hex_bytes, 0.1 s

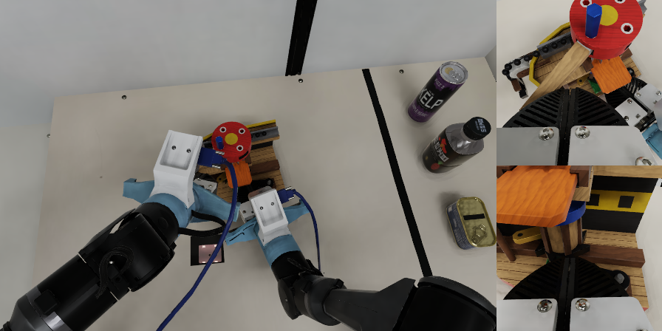R 1 662 228, -34 43 84, 93 0 38, 0. L -79 534 197, 14 79 60, 97 0 -23, 0. Camera 710, 0 92 39, 100 0 0

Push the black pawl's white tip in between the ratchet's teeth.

7FF7F57FA800800800FFF8028368007EE802814FFF
